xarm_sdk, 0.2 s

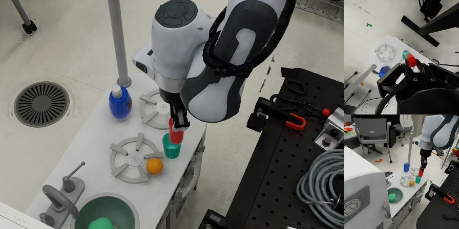R 524 -57 173, -1 0 -100, -58 81 1, 35. Camera 284 424 1072, 24 -46 -85, -88 -47 0
arm.set_servo_cartesian([524.0, -57.3, 173.3, 179.7, -0.2, -144.6])
arm.set_gripper_position(335)

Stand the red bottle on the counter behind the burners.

arm.set_servo_cartesian([543.6, -54.5, 171.1, 179.7, -0.2, -149.7])
arm.set_gripper_position(2)
